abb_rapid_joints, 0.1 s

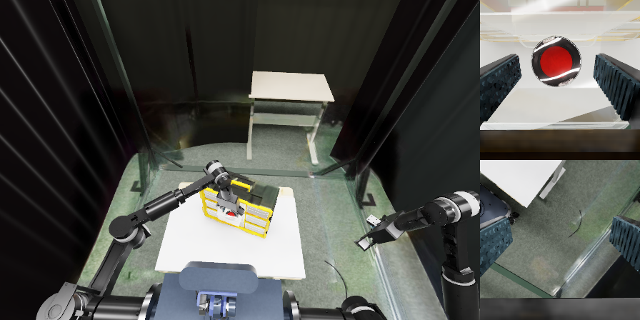R joints 51 -1 -108 101 124 -21, 297 -499 508, 27 1 -96, 63 -76 17, 84. L joints -6 100 -44 91 -85 145, 500 9 264, 19 -6 -98, -32 -95 0, 69. Camera -94 -34 1314, 67 1 -74, 5 -100 3
T_ROB_R: MoveAbsJ [51.2,-1.5,-107.6,101.4,123.9,-20.7], vmax, fine, tool0;
T_ROB_R: g_MoveTo 84.4;
T_ROB_L: MoveAbsJ [-6.4,99.7,-43.7,91.3,-84.5,145.1], vmax, fine, tool0;
T_ROB_L: g_MoveTo 69.1;

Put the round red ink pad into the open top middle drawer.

T_ROB_L: MoveAbsJ [-10.3,99.4,-43.8,88.1,-86.7,145.1], vmax, fine, tool0;
T_ROB_L: g_MoveTo 69.4;
